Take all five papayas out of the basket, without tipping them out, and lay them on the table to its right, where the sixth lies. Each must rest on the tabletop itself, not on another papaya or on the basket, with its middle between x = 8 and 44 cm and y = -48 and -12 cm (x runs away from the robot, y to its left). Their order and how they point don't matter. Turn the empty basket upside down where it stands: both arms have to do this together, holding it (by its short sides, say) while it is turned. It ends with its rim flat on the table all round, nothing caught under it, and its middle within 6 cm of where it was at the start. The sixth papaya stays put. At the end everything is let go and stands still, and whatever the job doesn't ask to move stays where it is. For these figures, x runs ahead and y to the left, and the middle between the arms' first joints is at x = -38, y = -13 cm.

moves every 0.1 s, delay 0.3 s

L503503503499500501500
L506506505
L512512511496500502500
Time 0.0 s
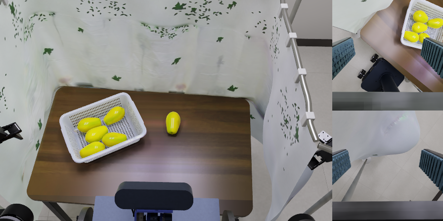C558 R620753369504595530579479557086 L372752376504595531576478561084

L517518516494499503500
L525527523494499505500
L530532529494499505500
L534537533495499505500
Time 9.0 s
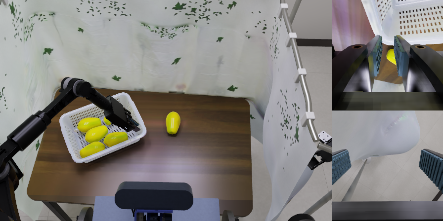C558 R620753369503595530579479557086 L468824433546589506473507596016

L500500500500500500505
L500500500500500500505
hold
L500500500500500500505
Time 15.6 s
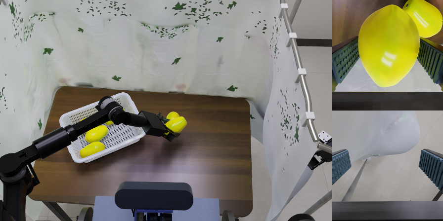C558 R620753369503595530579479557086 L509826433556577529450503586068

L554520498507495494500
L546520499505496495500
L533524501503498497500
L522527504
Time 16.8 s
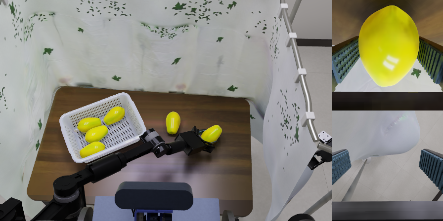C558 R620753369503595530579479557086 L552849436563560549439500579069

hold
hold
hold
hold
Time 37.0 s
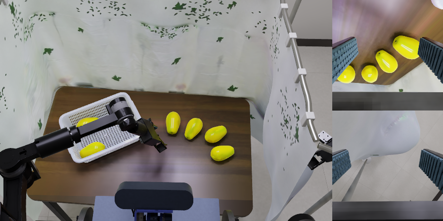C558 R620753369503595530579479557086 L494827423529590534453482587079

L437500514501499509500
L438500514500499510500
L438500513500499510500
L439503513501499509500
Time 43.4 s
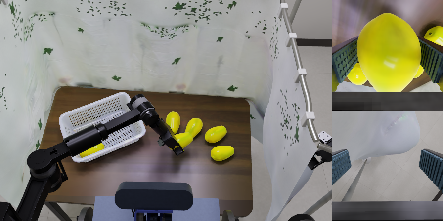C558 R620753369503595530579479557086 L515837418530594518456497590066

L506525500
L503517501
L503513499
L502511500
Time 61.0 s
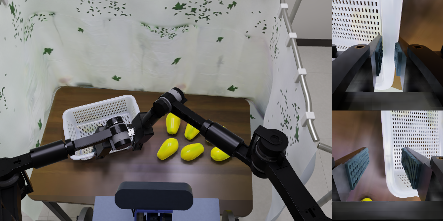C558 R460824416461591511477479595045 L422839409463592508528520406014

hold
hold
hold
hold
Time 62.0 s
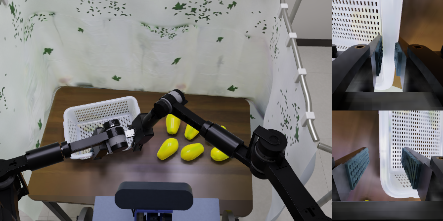C558 R459827416460591511478479595045 L420839409463592511522521405014

R503516504
R503513503
R501507501500500501491
R500502500500500501491
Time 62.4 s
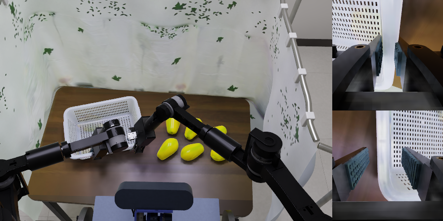C558 R461836418460591511478479595045 L420839409463592511522521405014

R501500501500500500483
R500500500500500500483
R499500499500500500483
R500500500500500500487
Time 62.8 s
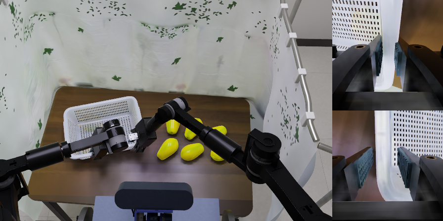C558 R461839419459591511478479595033 L420839409463592511523521405014

R500500500500500500489
R500500500500500500490
R500500500500500500494
R500500500500500500494
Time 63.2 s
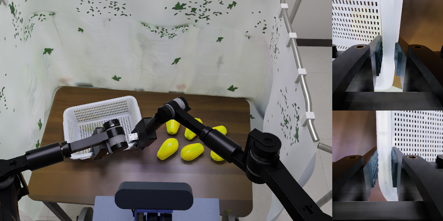C558 R462839419459591511478479595014 L420839409463592511523521405014

R500500500500500500494
hold
hold
hold
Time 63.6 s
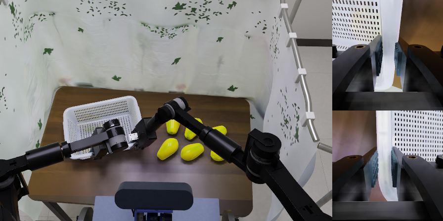C558 R462839419459591511478479595014 L420839409463592511523521405014

R497499501502501500490 L496499502501501500490
R494499503503501501490 L493499504503501501490
R487497506506503502490 L485497509507503502490
R481495507509504502490 L479495513510504502490
R478493510514505503490 L474493518513505503490
R475492510518506503490 L472493521517506504490
R480494512519505502490 L475493520518505503490
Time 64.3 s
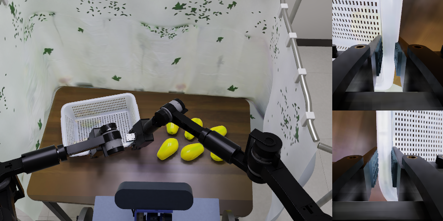C558 R457838421459589518481472594014 L415838412462591520519528406014

R483494510518504502490 L479494517517504503490
R488493508517503502490 L485494516517504503490
R492494509517503502490 L489495515517504502490
R495495508517503502490 L493496512516503501490
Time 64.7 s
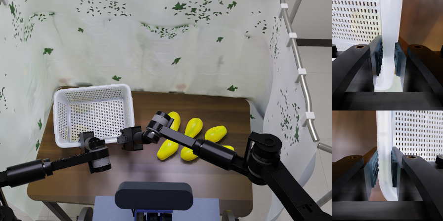C558 R448835425458580544491449585014 L406835421462581544509551415014

R497495506517502501490 L496495511516503502490
R501495506517502501490 L500494510517502501490
R503494505516502501490 L502494510516502501490
R506494505516502500490 L505494509516502501490
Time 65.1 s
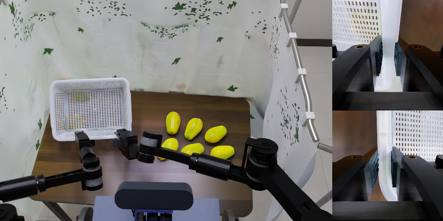C558 R445833430460565565497428570014 L403832427464566566503571430013

R507494505517502501490 L508493508517502501490
R510492504518502500490 L510492507518502500490
R511490503518502500490 L512490507518502500490
R513489503518501500490 L515489505518502501490
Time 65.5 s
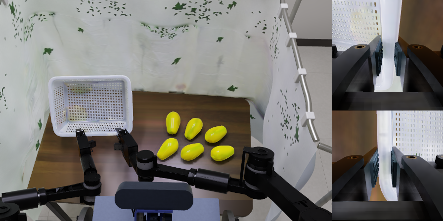C558 R447829433462546580500413549013 L404829432466547581501587450013

R515488503519501500490 L517486505519502500490
R517484502520501500490 L519485504519501500490
R518482501520501500490 L521483503520501500490
R520480499521501500490 L523478501522502500490
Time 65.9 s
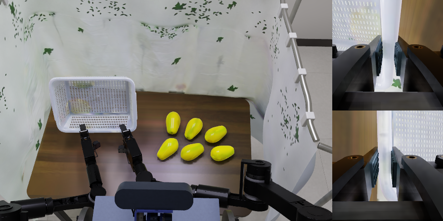C558 R452824435464522591501403523013 L410824435468523592500597476013

R521476498522501500490 L524476500522502500490
R518478497519501500490 L521477499519501500490
R513480496516500500490 L516480498515501500490
R509486497511500499490 L512486498510501499490
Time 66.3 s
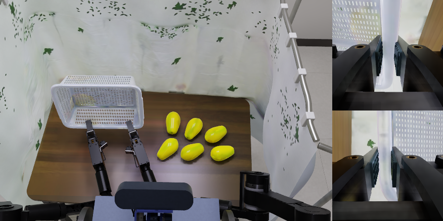C558 R459817435465496594500400496013 L417817436469496595500600504013

R505491498506501499490 L507492499506500499490
R503496500 L503496499
L501498499
hold
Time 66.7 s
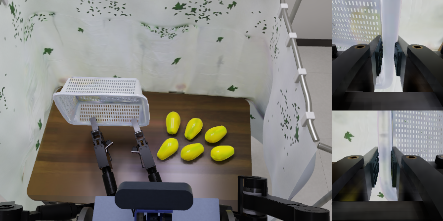C558 R466809434466475590500404473013 L423809436471475592501596526013

hold
L500500500500500500530
L500500500500500500530
L500500500500500500527
L500500500500500500509
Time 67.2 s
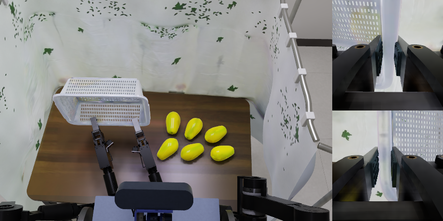C558 R466808434466473590500404471013 L424808435470473592501596529014

hold
hold
hold
L500502495
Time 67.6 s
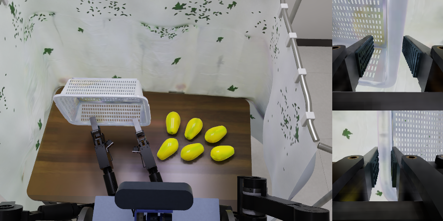C558 R467809434466473590498404471013 L424808435470473591501596529040

L500504490
L500507478
L500510469
L499504470497497493500
L499495475494494485500
L500485484489491478500
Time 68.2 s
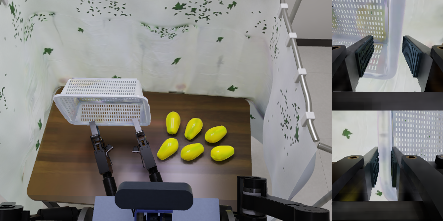C558 R467809434466473590498404471013 L424809429470472591501596529040

L499476491486488474500
L501470494486489476500
L501469496486490482500
L504467497486493489500
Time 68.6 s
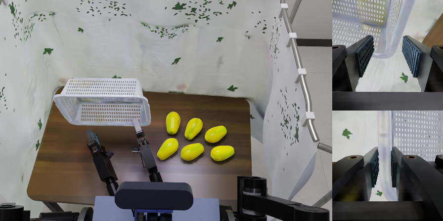C558 R467809434466473590498404471013 L422806419455494589523596518040

L504466497486496494500
L504469497485499499500
L503467498486501503500
L503469496486502505500
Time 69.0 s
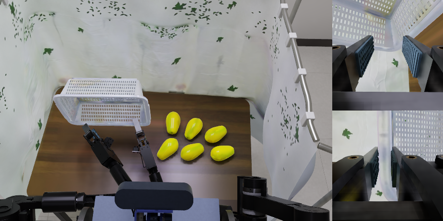C558 R467809434466473590498404471013 L423794417446525580542591501040

L502469496486503507500
L502468496486504508500
L503467496487504509500
L502466496487504510500
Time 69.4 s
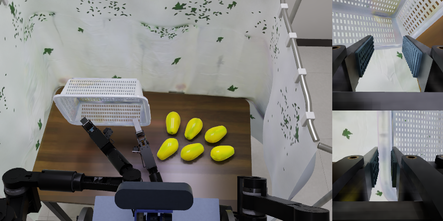C558 R467809434466473590498404471013 L424781415445539574537591479040

L502466495487504510500
L502464494486503510500
L501463494486502510500
L502462494483501508500
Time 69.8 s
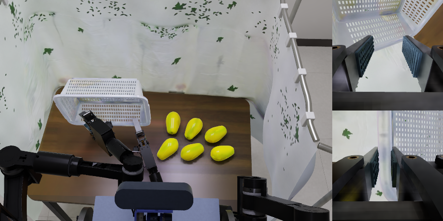C558 R467809434466473590498404471013 L425770413443545569523589460040

L503460496481500506500
L503465501479499500500
L504471507477499496500
L505478511478501492500
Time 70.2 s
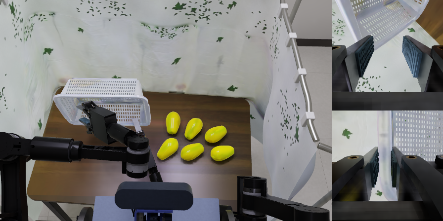C558 R467809434466473590498404471013 L425753410437553557507577436040

L507482512480502489500
L508488513481504488500
L507491515482505486500
L507494515483508484500
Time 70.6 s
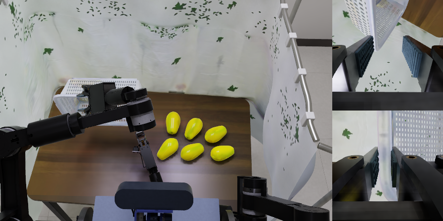C558 R467809434466473590498404471013 L427742413441573536509550414040

L507495516484509483500
L506497514488508485500
L505499511491507487500
L504500507494506491500
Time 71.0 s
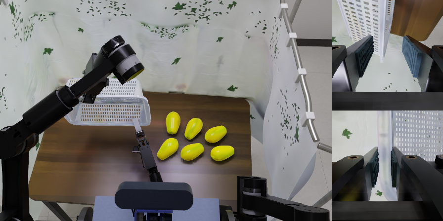C558 R467809434466473590498404471013 L430738419461591518505521402040

L503500504497503494500
L501500502499501497500
hold
hold
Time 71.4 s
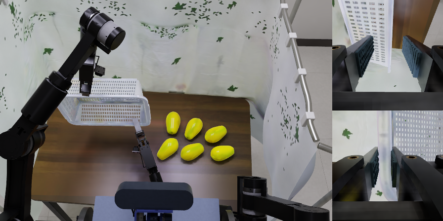C558 R467809434466473590498404471013 L432737423478597509497509400040

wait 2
L500505499
L499510499500500501500
L498515499
L497518499
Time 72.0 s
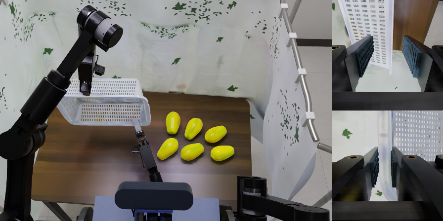C558 R467809434466473590498404471013 L432738423480597509497509400040

L496516500
L497515500500500501500
L497512501
L497510501
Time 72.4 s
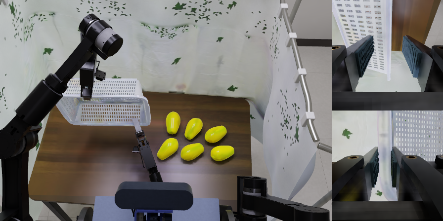C558 R467809434466473590498404471013 L432744423479597509497509400040

L498505501500500500491
L500501500500500500491
L500500500500500500483
L500500500500500500483
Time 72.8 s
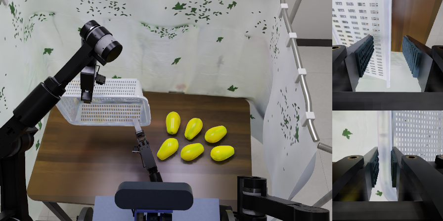C558 R467809434466473590498404471013 L431749423478597509496508400040

L500500500500500500483
L500500500500500500488
L500500500500500500492
L500500500500501500492
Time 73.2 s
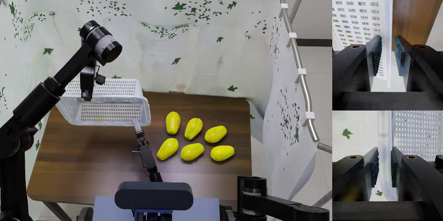C558 R467809434466473590498404471013 L431749423478597509497508400018

L500500500500501500495
L500500500500500500495
hold
hold
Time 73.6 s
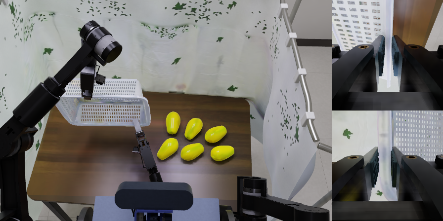C558 R467809434466473590498404471013 L431749423478597509497509400009

hold
hold
R500500500500500500530
R500500500500500500530
R500500500500500500526
R500501500500500500507
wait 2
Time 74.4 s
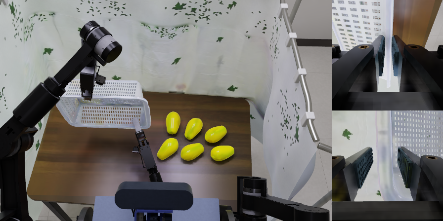C558 R467809434466473590499404471038 L431750423478597509496508400009

hold
R500502495
R500503489
R500507477
R500510468
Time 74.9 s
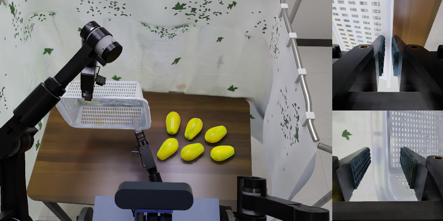C558 R466808434466473590499404471041 L431750423478597508496507400009

R501519477503501490500
R502526489507502480500
R510535502498507481500
R518541511488513484500
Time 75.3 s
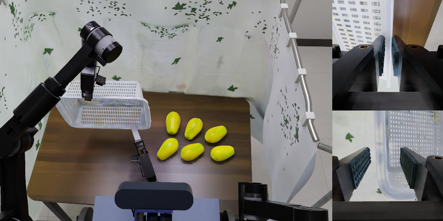C558 R466811424466473590496405470041 L431750423478597508496508400009

R522530513481515500500
R523516511478516514500
R524507508478517516500
R525501506480518516500
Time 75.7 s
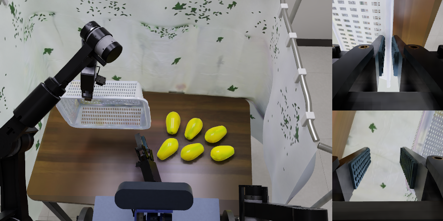C558 R471825424470486594469408476041 L431750423478597508496508400009

R528499504481519513500
R529494502483518509500
R531492501484516505500 L500501499
R533488501484515502500 L501502499
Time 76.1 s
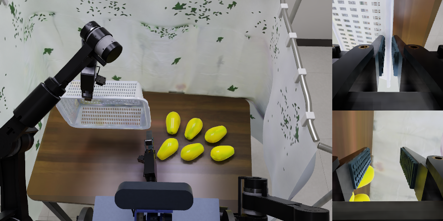C558 R482829428496513599490401513041 L431750423478597508496508400009

R534487499484515499500 L502503497
R535483500485513497500 L504505496
R535480498485511495500 L505507494500501500492
R536479497485511494500 L506508493
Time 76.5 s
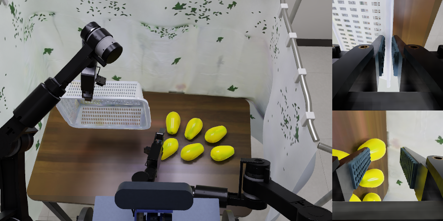C558 R495826428518538591506408538041 L431750423478597508496508400009

R534475496484511495500 L508510491500501500492
R533474495483510495500 L509512490
R530469495483511498500 L509513489500502500492
R527467492482511501500 L510514488
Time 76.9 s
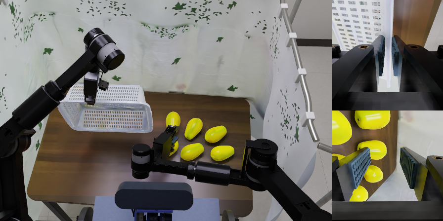C558 R512818425539558572509420560041 L433754420478597509496508400009

R519463491481510505500 L511515487499502500492
R512460490481510509500 L512515487
R501454486480506512500 L512517486500501500492
R492447483480502514500 L512518484500502500492
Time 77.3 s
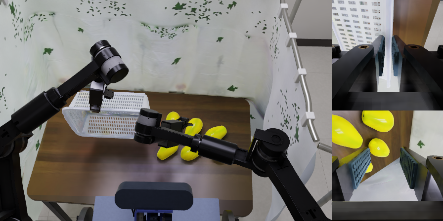C558 R524806421548575546519440578041 L437759415478597509494508401009

R480445481483494514500 L511515486
R471447479486488515500 L510513489
R464450480490486515500 L506509493500501500492
R458455479492485515500 L503505495
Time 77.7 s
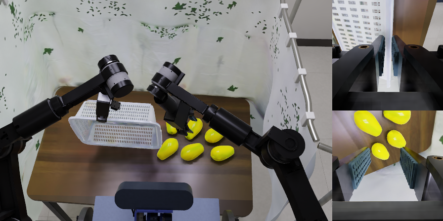C558 R525789415537590520531467589041 L442766409479597509492508401009

R453461484497487516500 L502503498
R447467485499490518500
R452478491500495515500
R457487495501500512500
